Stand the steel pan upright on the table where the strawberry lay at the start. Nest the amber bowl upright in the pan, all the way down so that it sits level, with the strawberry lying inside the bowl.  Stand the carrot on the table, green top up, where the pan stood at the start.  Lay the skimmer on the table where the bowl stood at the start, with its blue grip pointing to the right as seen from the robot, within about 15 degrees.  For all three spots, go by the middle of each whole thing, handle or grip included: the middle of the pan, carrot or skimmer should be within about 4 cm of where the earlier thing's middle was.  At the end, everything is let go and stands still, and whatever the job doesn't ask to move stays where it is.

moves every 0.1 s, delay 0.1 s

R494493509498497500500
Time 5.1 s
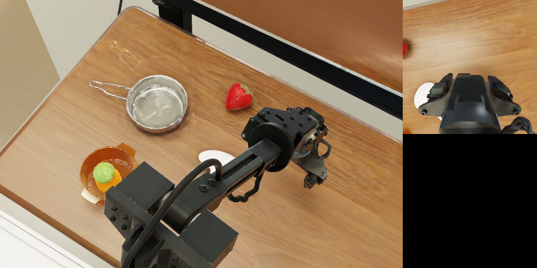C563 R529699338512599512427501568056

R488486519497494501500
R476488539494480502500
R465495553491469503500
R459500560491466505500
R457503560492468507500
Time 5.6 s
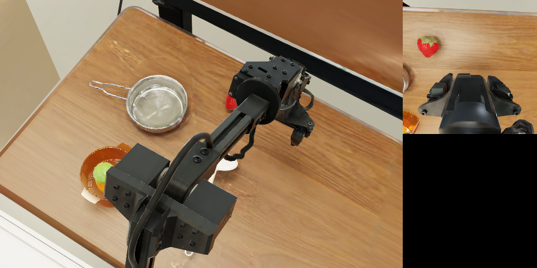C563 R521694353506600505410503544056

R468509544495480505500
R477515529498492502500
R487509513499497501500
R495502503
R497498501
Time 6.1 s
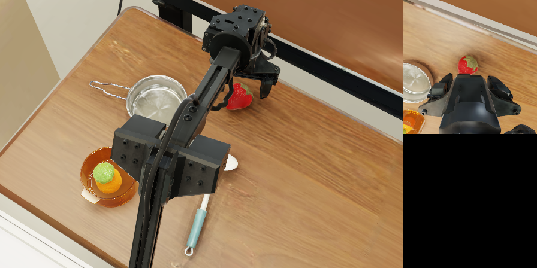C563 R511699370503600500402502519056

R498498501
R498497501
R498497501
R497499500
R498500500
hold
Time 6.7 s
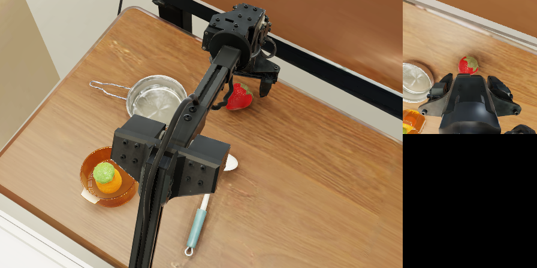C563 R511698370502600500402502519056

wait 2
R499512499
R499523498
R499527498
R499529498
R500522499
R500517498
R500510499500500500470
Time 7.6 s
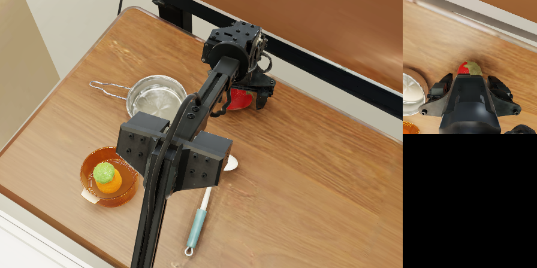C563 R510708370502600499402502519056

R500506499500500500470
R500504499500500500483
R500503500500500500490
R500503500500501500491
R500503499500500500491
R500488502
R500474503502500500490
R502470503502500499490
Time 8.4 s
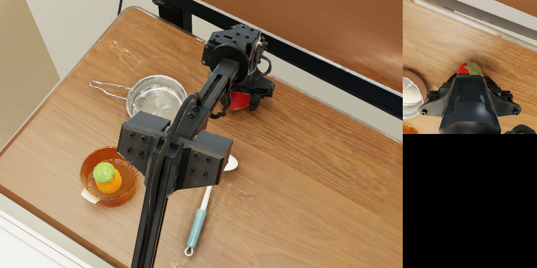C563 R510709370501600499402501519037

R503471502501500498490
R503480502
R502490501
R501494501
R501494500
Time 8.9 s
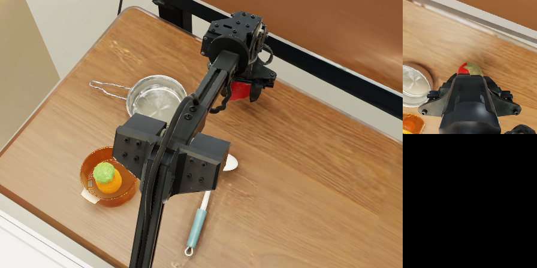C563 R510702370501600500402501519037

R502494500
R501495501
R501497501
hold
hold
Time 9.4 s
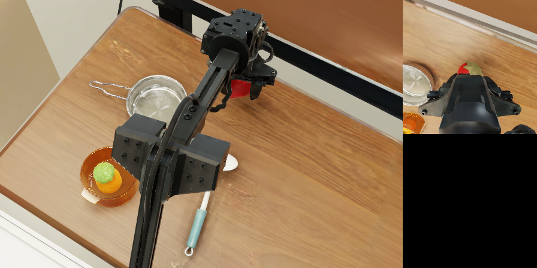C563 R510701370501600500402501519037

hold
R509501489500501499490
R517503478500502499490
R524502464500505500490
R534503455500508500490
R536503452500510500490
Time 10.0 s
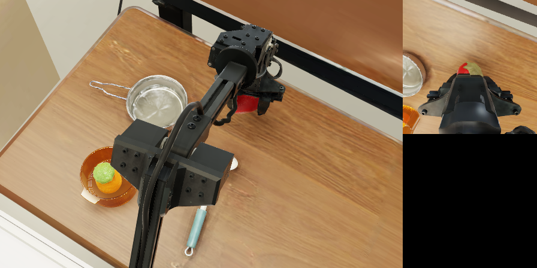C563 R514701361501600499402501522037

R534505453501509499490
R526513462500506500490
R518520471498505501490
R509522484
R504521492
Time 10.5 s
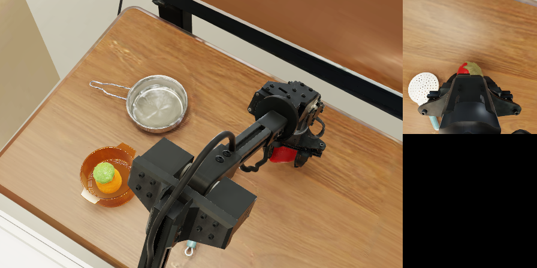C563 R526704344501600500405501533037

R501519496
R499516497500501501490
R499510497501501501514
R500506497500500501514
R501505497499500500509
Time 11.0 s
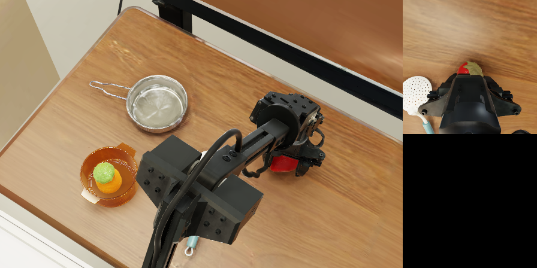C563 R527709343501600500405501532044

R501506497
R501505497
R500505497
R500504498
R501503498
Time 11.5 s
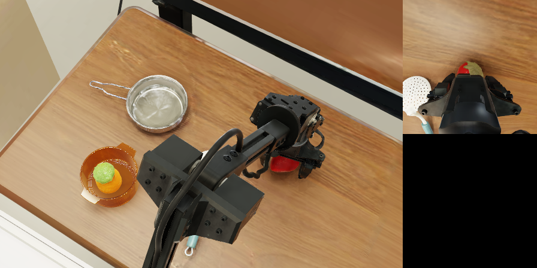C563 R527710343501600499405501532049

hold
hold
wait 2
R501482501501499499500
R503465502
R496460507501498499500
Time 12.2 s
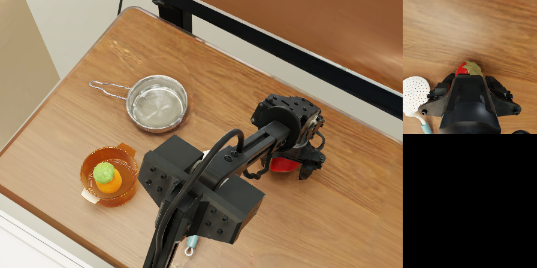C563 R527708342501600499406501533049

R489462511501497499500
R470476523500491499495
R453489534500485499495
R438496542500478501487
R434497545500475501490
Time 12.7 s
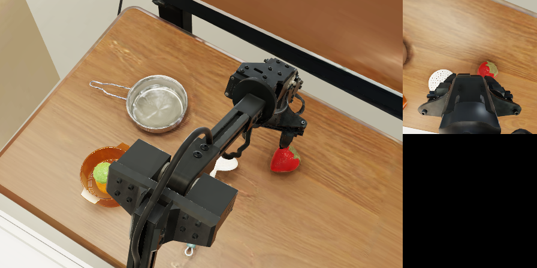C563 R519698349501600500403501524045

R436503542499477501493
R437509539499480501500
R455516527500487500500
R471522517500493500500
R485514509500497500500
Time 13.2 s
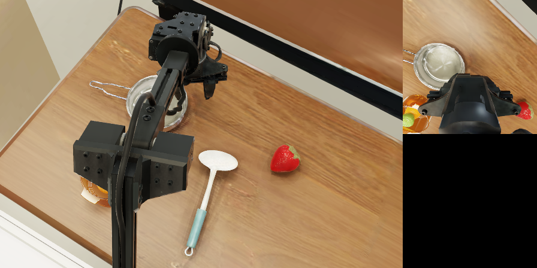C563 R491701369502600499401502490034

R493503505
R497497504
R498496504
R498496503
R498497503
R498497503
R498499502
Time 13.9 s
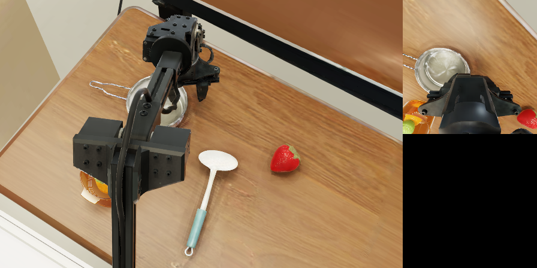C563 R490704370502600499401502489034

hold
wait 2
R498511498
R498523495498500500500
R498524494
R498523494497500501500
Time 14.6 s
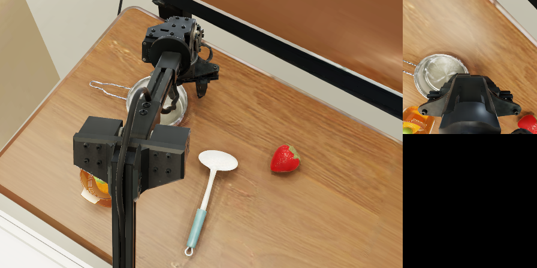C563 R489707371502600502401502489034

R500513496498500501467
R500507496498500500467
R500504496498499500482
R500504495498499500493
R500504496498500500493
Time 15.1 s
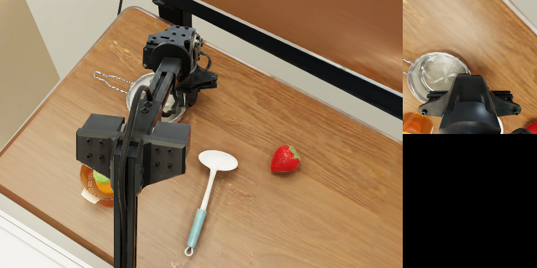C563 R489710371501600501401501490009

R500504496498499500493
R500488498500499500493
R499474500
R501470501500500499493
R502468502502499498493
R502479503
R501488503
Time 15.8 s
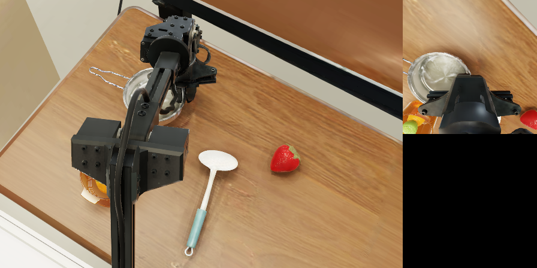C563 R488704370501600499401501489009

R501493502
R501493502
R501494501
R501495501
R501497501
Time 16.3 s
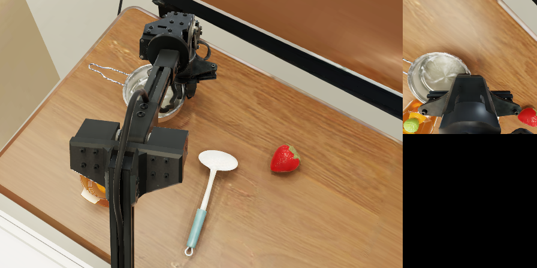C563 R489702370501600500401501489009

R500498501
hold
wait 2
R509490499500501500493
R516480498499502500493
R536481497500507500493
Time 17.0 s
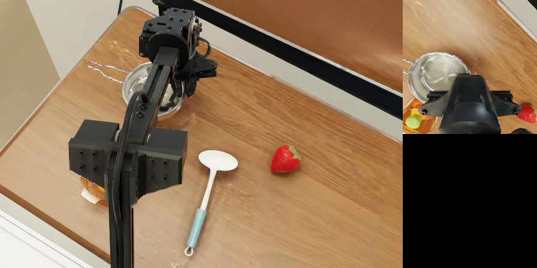C563 R489699370501600499401501489009

R556488495500511500493
R568497493499515500493
R572503493500517500493
R564516493500514500493
R556526494500511500493
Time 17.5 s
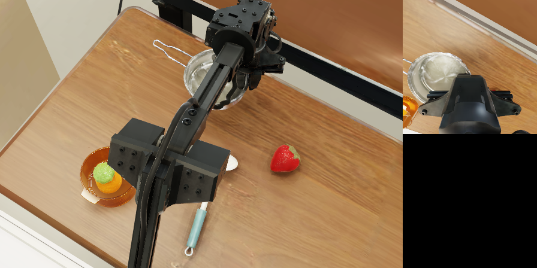C563 R512692369502600501400502506009

R535535495499507501493
R516541495499504503493
R505534497
R502527497
R500520498
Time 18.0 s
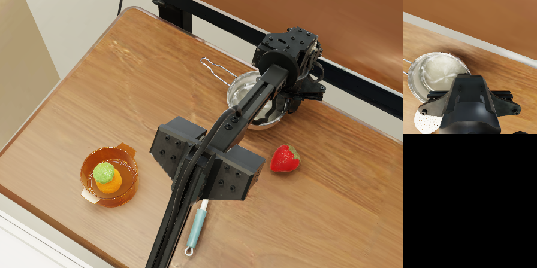C563 R528706366502600500401502516009

R500516499
R500512498499500500519
R499508498500500500519
R499507499500500501513
R499506499
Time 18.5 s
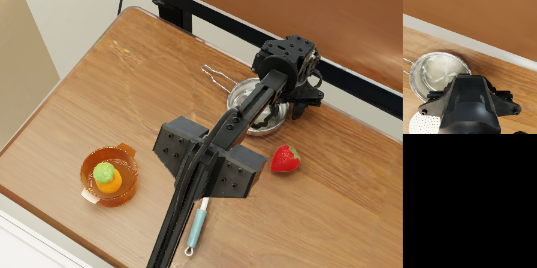C563 R528710366502600499401502516025

R500505499
R500506498
R500504499
R500503500
R499502500
hold
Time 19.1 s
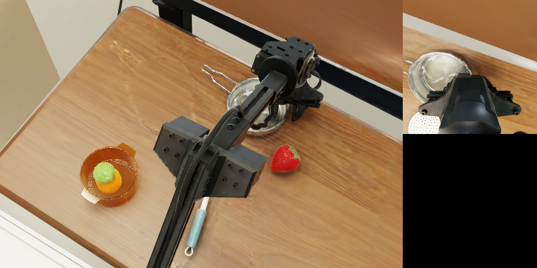C563 R528711366501600499401501516026

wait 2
R496484502501499499500
R494467504
R485458496500497499500
R479453488499496499500
R465460485500494499505
R455471483501492499505
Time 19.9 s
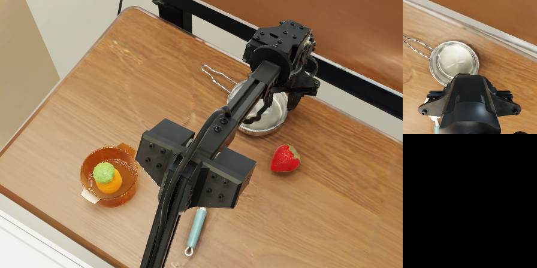C563 R523697363501600500401501513026

R444482478501490499507
R438489476501489499505
R435493474501487499508
R435495474501486499506
R435495473501487499505
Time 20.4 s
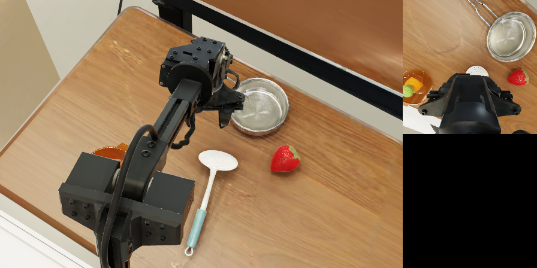C563 R494692351500600499400500496038

R435495473501487499500
R438500474501489500500
R440506475502491500500
R457515481500494500500
R473521487498496500500
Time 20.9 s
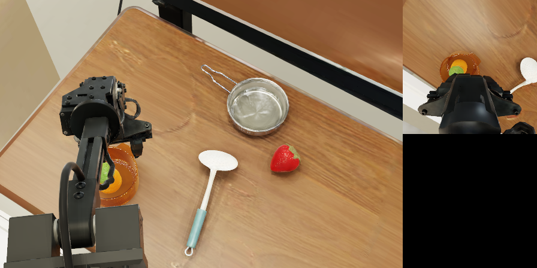C563 R464694340501600500402501480041

R488514494
R496506497
hold
hold
hold
R500510498
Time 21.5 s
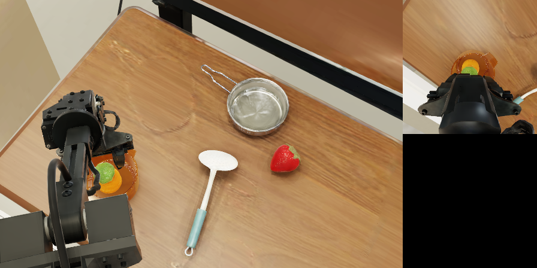C563 R460698338501600500403501478041

R500520496
R501522495
R501518497
R500509498499500500477
R500503499500500500477
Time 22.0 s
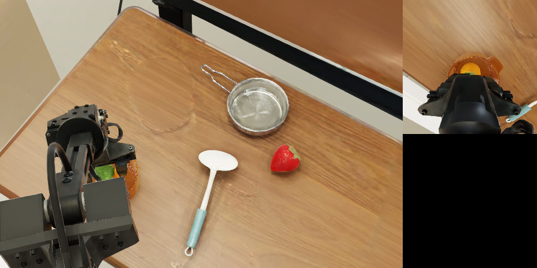C563 R460705337502600500403502478036

R500500499500499500487
R500501499500499500489
R500501499500500500490
R500500500500500500490
R500484501501499500490
R500468504502498499490
R502462504502500499490
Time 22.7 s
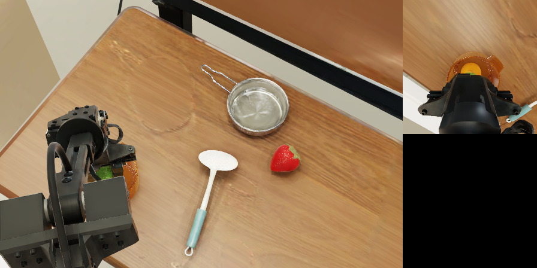C563 R460704337502600499403501478028

R503463505502502501490
R504477504
R502490503
R502496501
R502496501
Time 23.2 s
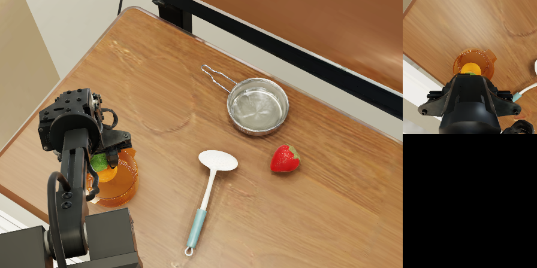C563 R460694337501600501403501477028

R502496502
R502496501
R502497501
R501498501
hold
hold
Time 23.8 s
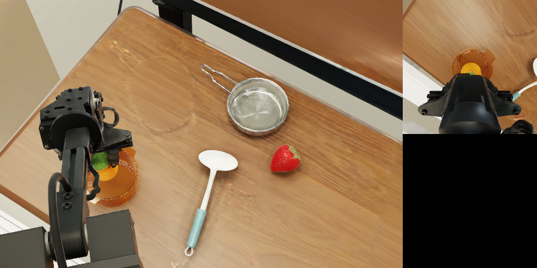C563 R460694337501600501402501478028

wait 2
R503494509
R506489518498500499490
R512492540
R516500556499501501490
R519511559
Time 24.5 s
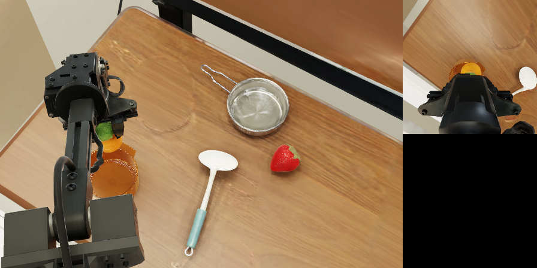C563 R463688349501600502402501478028

R520519556
R515531539
R509540524500500500490
R504538508499500500490
R502531499
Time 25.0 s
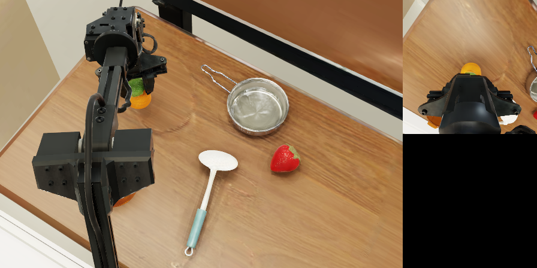C563 R471699369502600500402502479028

R501522498
R500517498
R499512498498500500514
R500508498498500500514
R500506498499500500509
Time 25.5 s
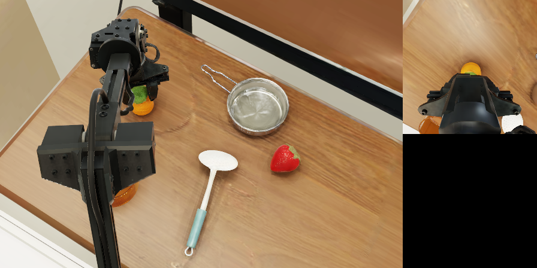C563 R471705370502600501402502479036

R500506498
R500505498
R500505499
R500504499
R500502499
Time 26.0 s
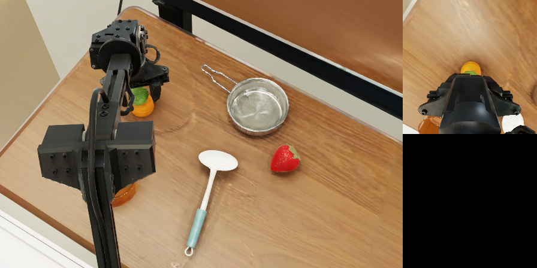C563 R471706369502600500402502479040

hold
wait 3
R500483501501499500500
R501466503502499499500
R494467493501500499500
R487473482
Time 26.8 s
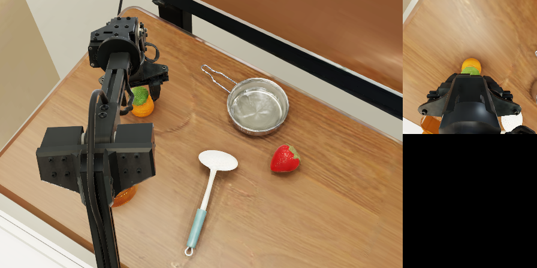C563 R471701369502600500402502479040

R475483464501507500492
R466492448500513500492
R461496443501513500491
R462498442502513500495
R472506457501506500500
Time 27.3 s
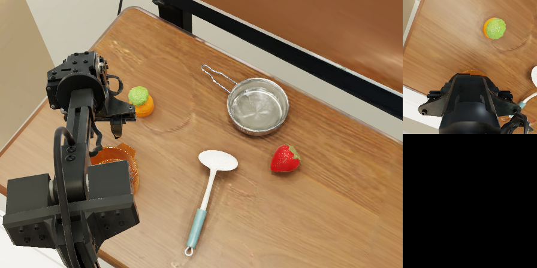C563 R459697348502600499400502503031

R481512473501499500500
R491508488
R496501496
R497498500
R498498500
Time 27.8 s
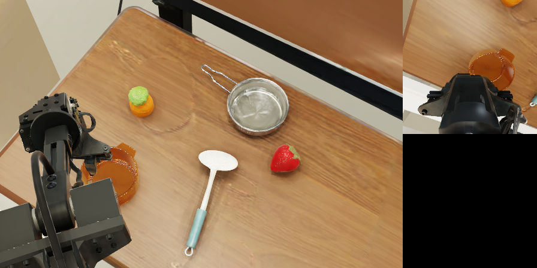C563 R453700338502600499400502505030

R498498500
R497498500
R498498500
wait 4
R499510499499501500500
R499520498498502501500
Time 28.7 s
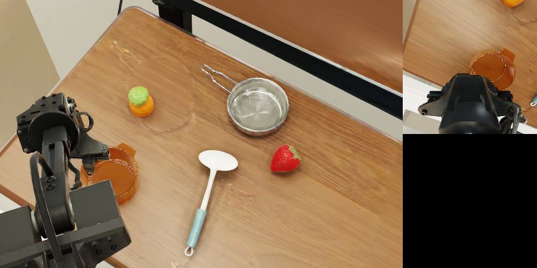C563 R452700338501600501400501506030

R499520496
R501517496
R501509498499500499471
R500505498499500500471
R500503498499500500486
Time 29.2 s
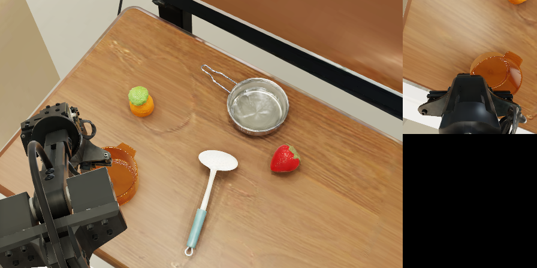C563 R452705338501600501400501506015

R501503499
R500503498
R500503498
R500489501500499500497
R500476503501499499497
R502471504
R503469504501501501497
R502480504
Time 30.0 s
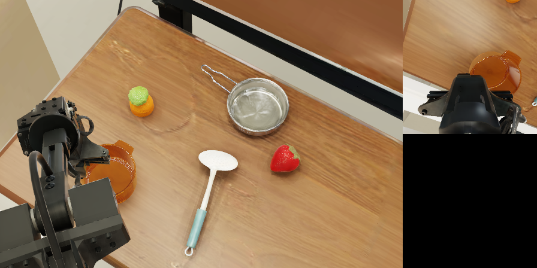C563 R452700337502600499400502506004

R502490504
R502494503
R501495502
R501495502
R502495502
R501496502
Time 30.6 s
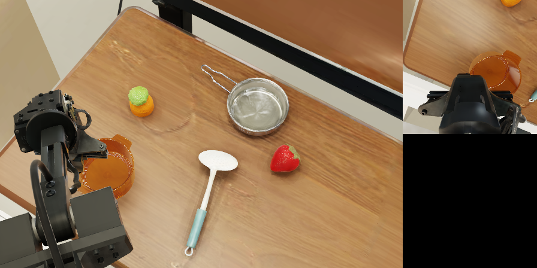C563 R452697338501600500400501506004

R501498502
R501499500
hold
hold
hold
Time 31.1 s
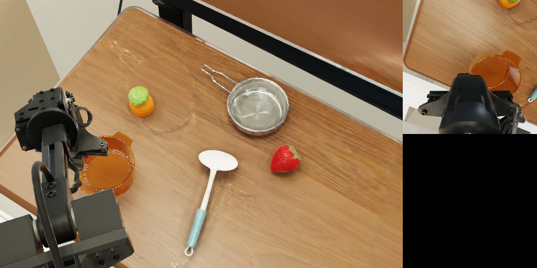C563 R452696338501600500400501507004

hold
R506490504500501499497
R513479508
R534483522501504500497
R552491532500507500497
R564498536499511500497
R566503537499512499497
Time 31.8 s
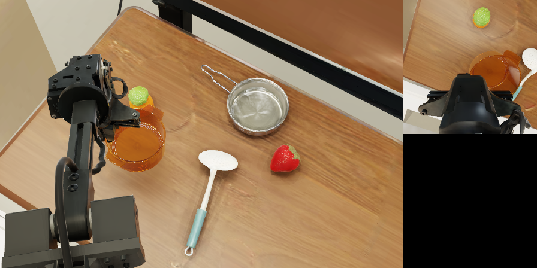C563 R463688345501600501400501510004

R566505536499513500497
R565505536499512500497
R563507535499511501497
R559510534499509502497
R544518524499506501497
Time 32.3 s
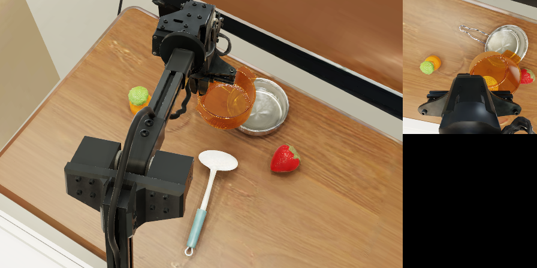C563 R498688365502600501404501529004

R529524516500503499497
R512517508
R502508504
R499504502
R499502501
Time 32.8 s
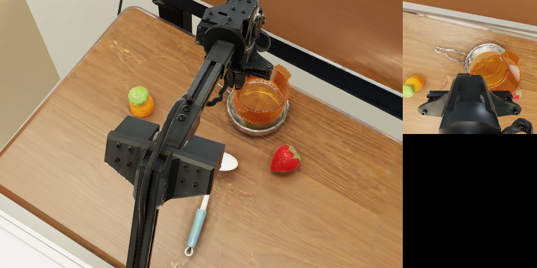C563 R508694370501600499406502534004

R499502501
R499502502
R499502501
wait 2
R499510499499500501497
R499520497
R500523496
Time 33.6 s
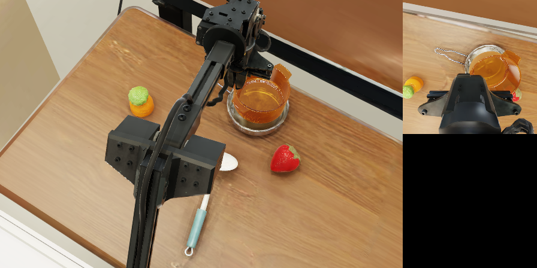C563 R509696371502600500406502533004

R500521496
R499517497
R499514497
R499509498
R499504498
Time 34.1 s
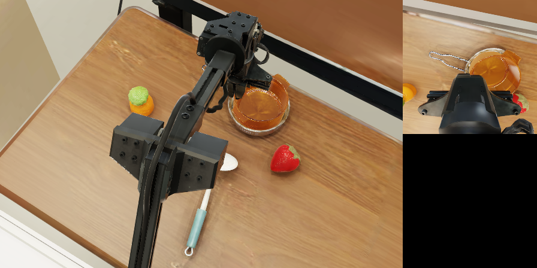C563 R509703370502600500406502533004

R499502498
R499502498
R499502498
R499502498
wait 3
R500501499499500500519
